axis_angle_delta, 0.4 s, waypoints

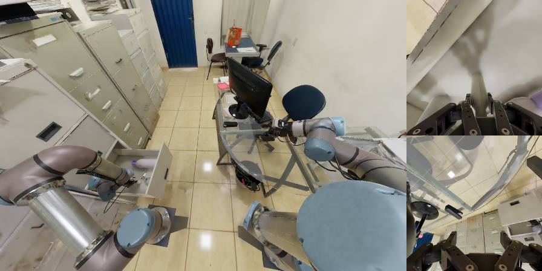R 516 -218 227, 38 67 -64, -87 50 0, 87. L 252 731 -265, 32 -27 -91, 64 76 0, 36. Camera 57 26 771, 58 12 -80, 13 -99 -5

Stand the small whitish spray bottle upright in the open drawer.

right gripper: 8.7
left position: 0.1 -0.1 0.5; rotation: 0.80 0.47 0.37 0.1; gripper: 0.0
